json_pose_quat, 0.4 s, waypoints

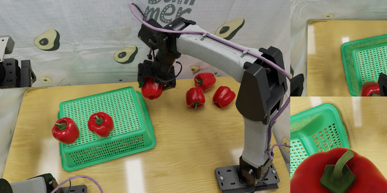R 306 -33 153, -4 27 -96, -15 -95 -26, 73. L 276 345 299, 45 -4 -89, -4 -100 2, 89. Camera -103 38 773, 51 -6 -86, -12 -99 0
{"right": {"position": [0.306, -0.033, 0.153], "rotation": [0.135, -0.988, 0.070, 0.028], "gripper": 0.073}, "left": {"position": [0.276, 0.345, 0.299], "rotation": [0.015, 0.973, -0.015, 0.229], "gripper": 0.089}}

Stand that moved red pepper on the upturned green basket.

{"right": {"position": [0.335, 0.081, 0.206], "rotation": [0.302, -0.934, -0.179, -0.072], "gripper": 0.067}, "left": {"gripper": 0.090}}
